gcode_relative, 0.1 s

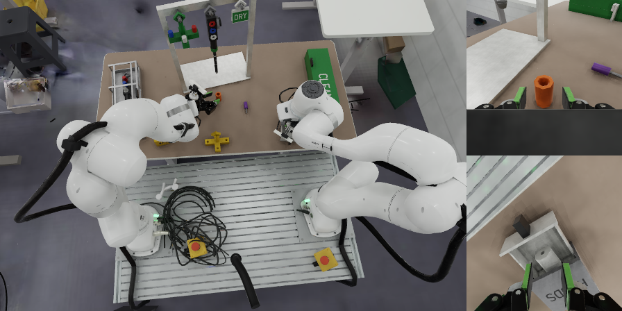R 315 -288 71, 10 -2 -99, 64 77 5, 38. L 508 41 47, 53 -71 -46, -81 -59 -1, 50. Camera -182 3 1127, 34 -2 -94, -9 -100 -1

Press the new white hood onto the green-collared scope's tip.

T1 G91 G1 X-0.4 Y0.5 Z-0.2 A-1.3 B0.0 C10.8 S38.0
T2 G91 G1 X-0.8 Y1.0 Z1.9 A0.0 B0.0 C0.0 S50.5
